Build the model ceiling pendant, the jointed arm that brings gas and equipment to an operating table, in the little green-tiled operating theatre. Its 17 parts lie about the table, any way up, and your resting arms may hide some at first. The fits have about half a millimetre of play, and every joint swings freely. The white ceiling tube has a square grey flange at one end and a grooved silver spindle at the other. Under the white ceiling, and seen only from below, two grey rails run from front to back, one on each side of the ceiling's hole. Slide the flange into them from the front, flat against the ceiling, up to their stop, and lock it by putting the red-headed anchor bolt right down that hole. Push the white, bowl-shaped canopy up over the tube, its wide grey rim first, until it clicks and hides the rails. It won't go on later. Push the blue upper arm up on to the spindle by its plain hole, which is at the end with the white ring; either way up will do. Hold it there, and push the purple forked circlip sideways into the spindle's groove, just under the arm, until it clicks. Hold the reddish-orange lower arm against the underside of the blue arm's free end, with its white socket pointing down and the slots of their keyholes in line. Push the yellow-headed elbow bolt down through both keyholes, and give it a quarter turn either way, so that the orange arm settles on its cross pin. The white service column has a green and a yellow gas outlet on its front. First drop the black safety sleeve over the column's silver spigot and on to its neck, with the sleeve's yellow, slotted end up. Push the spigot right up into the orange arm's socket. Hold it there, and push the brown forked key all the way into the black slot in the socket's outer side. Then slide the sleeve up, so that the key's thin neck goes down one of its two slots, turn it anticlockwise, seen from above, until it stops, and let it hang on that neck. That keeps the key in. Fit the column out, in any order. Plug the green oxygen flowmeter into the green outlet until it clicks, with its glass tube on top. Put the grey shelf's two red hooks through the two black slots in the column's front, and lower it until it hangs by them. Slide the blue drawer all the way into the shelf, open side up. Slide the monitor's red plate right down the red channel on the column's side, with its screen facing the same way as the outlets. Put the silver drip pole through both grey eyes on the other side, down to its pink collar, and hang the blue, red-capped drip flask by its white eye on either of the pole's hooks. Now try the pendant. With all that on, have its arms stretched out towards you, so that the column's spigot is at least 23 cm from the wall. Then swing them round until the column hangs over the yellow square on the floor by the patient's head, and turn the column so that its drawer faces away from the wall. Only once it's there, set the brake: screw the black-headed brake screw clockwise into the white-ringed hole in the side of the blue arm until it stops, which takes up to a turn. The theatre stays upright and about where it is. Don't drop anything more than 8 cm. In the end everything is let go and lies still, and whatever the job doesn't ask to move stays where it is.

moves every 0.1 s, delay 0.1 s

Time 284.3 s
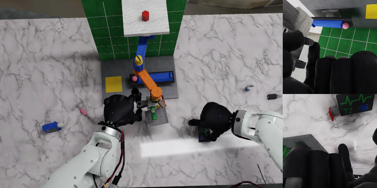C573 R554762298477592468573494431053e614682224 L499742314574565516482496598016e409716216

R504503499514487495500
R503503498513487495500
R503503499513487496500
R504502499513486496500
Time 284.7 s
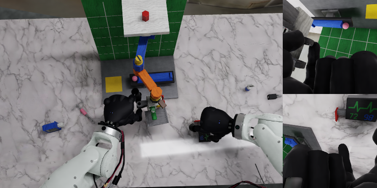C573 R556763298488598484584502446053e615680224 L499742314574565516482496598016e409716216

R505503499512486496500
R503502501507492498500
R501501501502498500500
hold
